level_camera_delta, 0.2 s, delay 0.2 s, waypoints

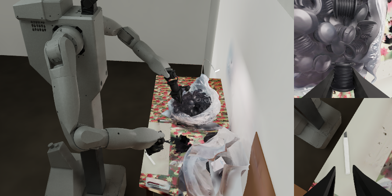R 21 1291 1317, -20 88 43, 90 -1 43, 31. L 233 1224 1755, 38 92 -13, -36 2 -93, 31. Base. Camera 1382, 0 56 83, 100 0 0

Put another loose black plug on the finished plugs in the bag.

R496524514499491501501 L506494500500500499469 B499500500
